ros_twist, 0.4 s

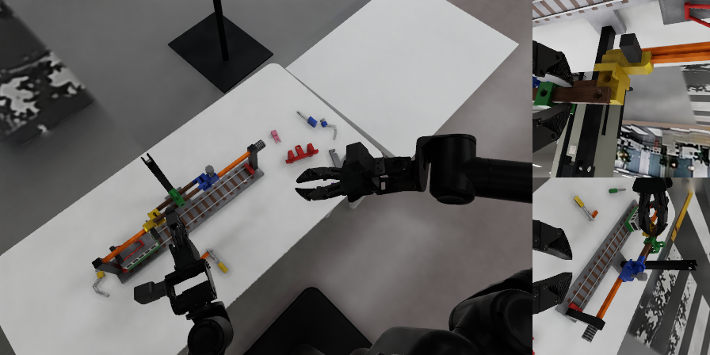R 403 -271 272, 65 50 -57, 60 -80 -1, 16. L 602 12 199, 90 -32 -30, 30 -7 95, 18. Camera 242 6 1053, 28 -27 -92, -69 -72 0

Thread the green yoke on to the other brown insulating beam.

right_twist: {linear: {x: 0.000, y: 0.000, z: 0.000}, angular: {x: 0.00, y: 0.00, z: 0.00}}
right_gripper: {position: 0.017}
left_twist: {linear: {x: 0.000, y: 0.000, z: -0.014}, angular: {x: 0.00, y: 0.02, z: 0.00}}
left_gripper: {position: 0.000}
